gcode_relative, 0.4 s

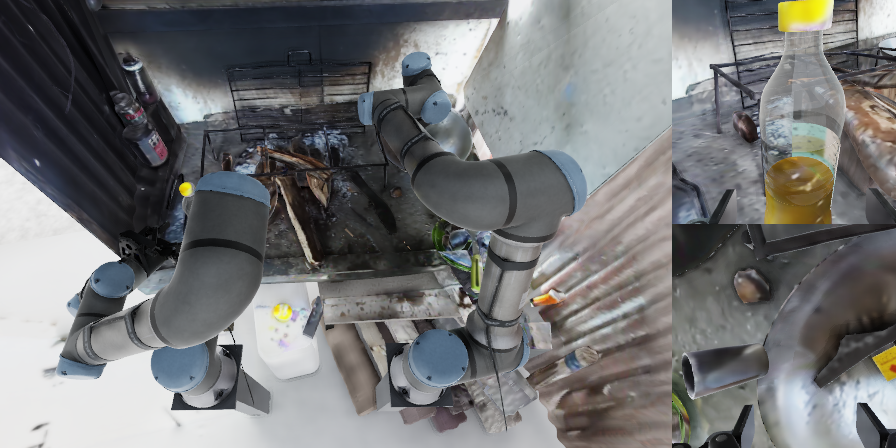R 664 -345 177, 0 -25 -97, 100 -3 1, 72. L 365 374 157, 86 -40 -31, -43 -90 -6, 87. Camera -157 -43 1016, 53 -2 -85, -1 -100 1

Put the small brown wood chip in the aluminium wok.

T1 G91 G1 X-80.3 Y30.1 Z-26.4 A-8.6 B-1.3 C34.5 S70.7
T2 G91 G1 X0.0 Y0.0 Z0.0 A0.0 B0.0 C0.0 S87.2
